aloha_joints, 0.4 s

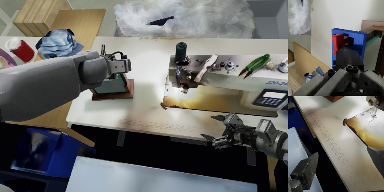R joints -123 -5 71 130 70 -18 -12, 384 -103 151, 40 68 -61, 86 -51 0, 78. L joints 94 68 -45 -104 -71 19 9, 612 251 228, 61 4 -79, -79 -5 -61, 0. Camera 154 -2 870, 44 18 -88, 8 -98 -16
[1.647, 1.181, -0.789, -1.814, -1.245, 0.332, 0.163, 0.00, -2.139, -0.094, 1.242, 2.269, 1.220, -0.321, -0.201, 0.89]

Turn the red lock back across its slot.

[1.647, 1.180, -0.785, -1.811, -1.242, 0.335, 0.159, 0.00, -2.139, -0.094, 1.242, 2.269, 1.220, -0.321, -0.201, 0.89]
